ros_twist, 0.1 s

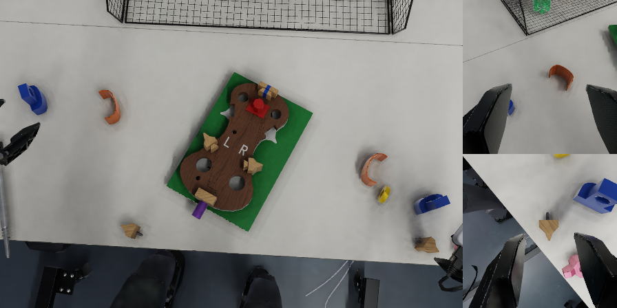R 239 -342 86, 23 44 -87, 87 -49 -1, 40. L 281 305 171, 81 -30 -50, -35 -94 0, 59. Camera 144 -33 823, 22 5 -97, 21 -98 0

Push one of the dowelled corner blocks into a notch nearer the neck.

right_twist: {linear: {x: 0.015, y: 0.013, z: -0.060}, angular: {x: -0.03, y: -0.01, z: -0.04}}
right_gripper: {position: 0.040}
left_twist: {linear: {x: 0.000, y: 0.000, z: 0.000}, angular: {x: 0.00, y: 0.00, z: 0.00}}
left_gripper: {position: 0.060}
